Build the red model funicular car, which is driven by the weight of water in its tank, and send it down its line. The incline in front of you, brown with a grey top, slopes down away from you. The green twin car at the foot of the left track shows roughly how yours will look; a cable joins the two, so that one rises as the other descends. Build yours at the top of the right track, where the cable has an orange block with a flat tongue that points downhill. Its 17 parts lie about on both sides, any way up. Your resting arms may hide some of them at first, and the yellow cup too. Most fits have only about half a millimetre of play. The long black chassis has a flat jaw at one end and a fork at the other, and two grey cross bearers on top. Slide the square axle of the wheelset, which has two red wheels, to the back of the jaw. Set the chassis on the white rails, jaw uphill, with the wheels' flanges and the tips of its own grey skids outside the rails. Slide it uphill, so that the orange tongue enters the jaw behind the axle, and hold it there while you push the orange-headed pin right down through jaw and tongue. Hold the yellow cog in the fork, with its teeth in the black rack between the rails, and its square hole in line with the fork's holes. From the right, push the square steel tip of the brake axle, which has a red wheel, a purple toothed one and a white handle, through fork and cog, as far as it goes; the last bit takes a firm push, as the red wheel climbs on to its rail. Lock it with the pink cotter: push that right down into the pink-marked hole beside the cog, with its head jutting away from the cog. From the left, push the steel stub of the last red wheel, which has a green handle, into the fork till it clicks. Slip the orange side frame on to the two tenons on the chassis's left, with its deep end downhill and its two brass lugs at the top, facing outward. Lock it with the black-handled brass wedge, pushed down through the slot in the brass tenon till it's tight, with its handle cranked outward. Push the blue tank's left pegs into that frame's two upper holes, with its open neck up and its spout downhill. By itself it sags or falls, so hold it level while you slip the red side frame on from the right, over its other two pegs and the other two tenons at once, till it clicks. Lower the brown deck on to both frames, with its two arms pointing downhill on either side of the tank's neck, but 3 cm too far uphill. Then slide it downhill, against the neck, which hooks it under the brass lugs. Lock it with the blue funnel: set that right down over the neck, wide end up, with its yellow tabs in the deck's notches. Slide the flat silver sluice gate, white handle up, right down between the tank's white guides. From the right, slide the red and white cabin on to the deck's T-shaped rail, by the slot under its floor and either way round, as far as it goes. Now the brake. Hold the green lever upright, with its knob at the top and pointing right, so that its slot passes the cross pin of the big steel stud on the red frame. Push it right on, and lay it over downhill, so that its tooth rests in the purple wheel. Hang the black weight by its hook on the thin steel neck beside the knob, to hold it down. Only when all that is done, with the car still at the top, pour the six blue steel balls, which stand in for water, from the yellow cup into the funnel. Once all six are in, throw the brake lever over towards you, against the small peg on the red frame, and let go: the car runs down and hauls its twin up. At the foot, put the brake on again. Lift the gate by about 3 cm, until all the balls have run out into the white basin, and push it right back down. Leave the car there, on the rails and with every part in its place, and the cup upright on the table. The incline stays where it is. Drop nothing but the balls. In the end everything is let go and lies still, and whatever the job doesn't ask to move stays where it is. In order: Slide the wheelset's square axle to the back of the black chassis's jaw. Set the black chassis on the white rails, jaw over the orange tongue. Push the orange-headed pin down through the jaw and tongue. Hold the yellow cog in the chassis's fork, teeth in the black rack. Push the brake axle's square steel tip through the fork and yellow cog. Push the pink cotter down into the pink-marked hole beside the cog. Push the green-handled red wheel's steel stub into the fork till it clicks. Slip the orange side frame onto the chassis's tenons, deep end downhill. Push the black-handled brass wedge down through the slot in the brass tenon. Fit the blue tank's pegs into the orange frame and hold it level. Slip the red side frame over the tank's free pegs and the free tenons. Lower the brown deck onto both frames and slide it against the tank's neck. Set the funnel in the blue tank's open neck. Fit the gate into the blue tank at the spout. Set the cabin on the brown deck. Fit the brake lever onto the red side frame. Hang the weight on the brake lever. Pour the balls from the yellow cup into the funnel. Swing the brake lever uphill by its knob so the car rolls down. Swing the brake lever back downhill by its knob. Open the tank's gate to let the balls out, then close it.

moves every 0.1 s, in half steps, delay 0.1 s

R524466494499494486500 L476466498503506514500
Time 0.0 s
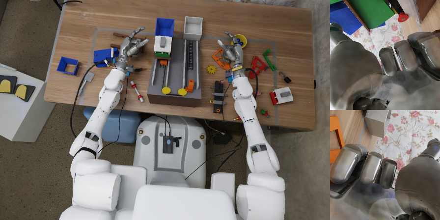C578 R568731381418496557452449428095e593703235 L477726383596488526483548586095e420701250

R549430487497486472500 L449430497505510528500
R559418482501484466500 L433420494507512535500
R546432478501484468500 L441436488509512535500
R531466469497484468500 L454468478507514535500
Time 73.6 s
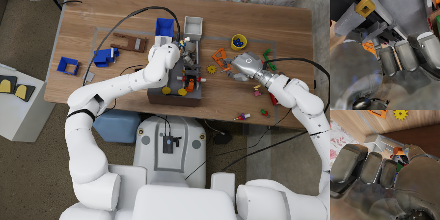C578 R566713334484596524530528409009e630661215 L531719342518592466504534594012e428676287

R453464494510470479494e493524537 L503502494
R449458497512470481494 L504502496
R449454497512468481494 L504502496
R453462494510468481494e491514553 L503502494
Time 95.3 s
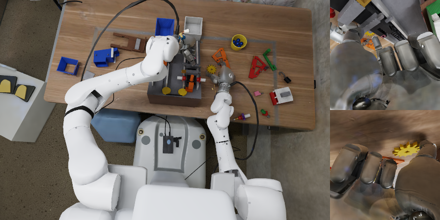C578 R564760353473586543418503442069e566714210 L530712345518592464505535593022e428672290

R492506499
R492506497
R492506497
R492506497
R492506497
R492506497
R494504499
R496504498
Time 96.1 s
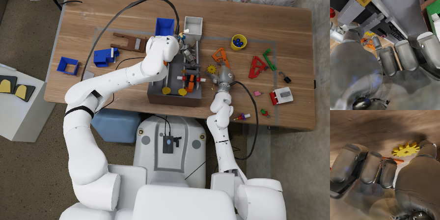C578 R564761353473586543418503442069e565714211 L530712345518592464505535593022e428672290

R496504498
R496504498
R496504498
R496504498
R496504498
R496502498
R496502498
R498502498
R498502498
R498502498498502500460
R498502498498502500460
R506506497498502500460
R512508497498502500460
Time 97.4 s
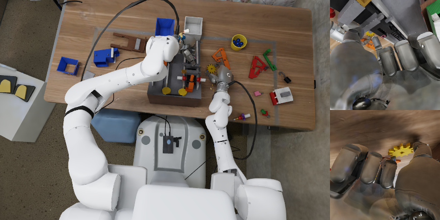C578 R562760353472586543419503442045e565714211 L530712345518592464505535593022e428672290

R512506497498502500460
R512506497498502498460
R512492497
R512478497
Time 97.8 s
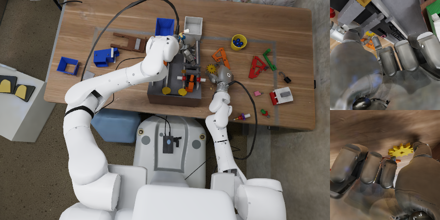C578 R562760353472586542419502442045e565714211 L530712345518592464505535593022e428672290

R510464497
R506452503
R507464505
R507480505
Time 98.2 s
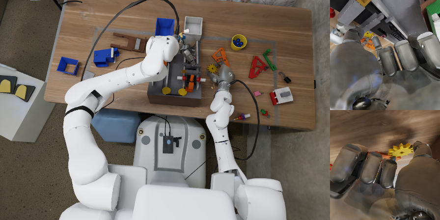C578 R562756352472587541418501442045e565714211 L530712345518592464505535593022e428672290

R508488503
R508490503
R509490505
R508490503
R508490503
R508490503
R508490503
R508490503
R506492503
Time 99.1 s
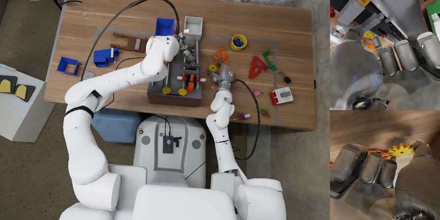C578 R562754352473587541418502442045e566714211 L530712345518592464505535593022e428672290

R504496504
R504496502
R504496502
R504498502
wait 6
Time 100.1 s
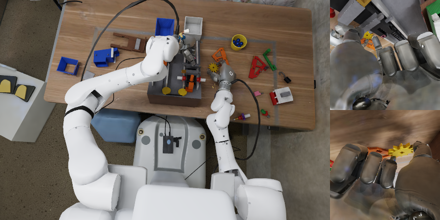C578 R563754352473587542418502442045e566714211 L530712345518592464505535593022e427672290

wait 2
L491482491514504495500
L480466484527510489500
L473460474533512487500
L471464473533510487500
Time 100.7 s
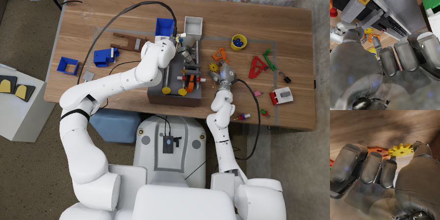C578 R563754353473587542418502442045e566714211 L527705343522595479512519597022e420674284

L471466471533512487500
L471468471533512489500
L469468473533510489500
L471468473533510489500
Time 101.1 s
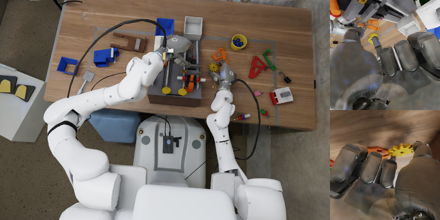C578 R563754353473587542418502442045e566714211 L523698339530595498519496598022e408676274

L469470471533510489500
L469472471533512489500
L469472471531512489505
L468474475531510489505
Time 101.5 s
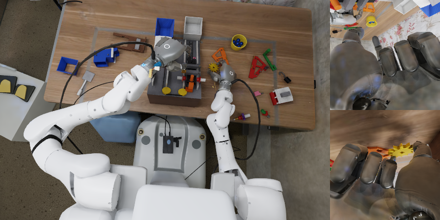C578 R563754353473587542418502442045e566714211 L519688335540590520525469592022e395673260

L469472475531510491500
L469476473531510491500
L471474473533510491500
L471476475531510491500e474452454
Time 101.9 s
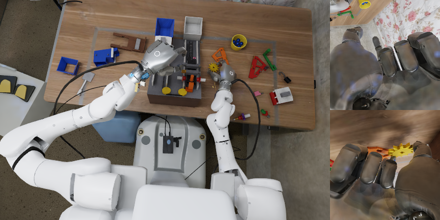C578 R563754353473587542418502442045e566714211 L514679331550578538527445579025e386662250

L473476474531512491500e482458461
L470478479531510491500
L470480479531510491500
L474478478531510491500
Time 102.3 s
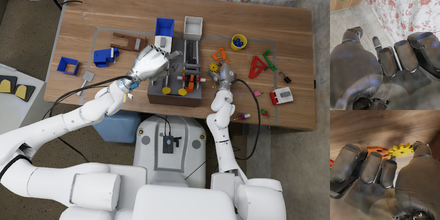C578 R563754353473587542418502442045e566714211 L509671326560562551527424560025e382653243

L474476478529510491500
L474474478531510489500e500520474
L483490490518506494500e500522482
L490504501
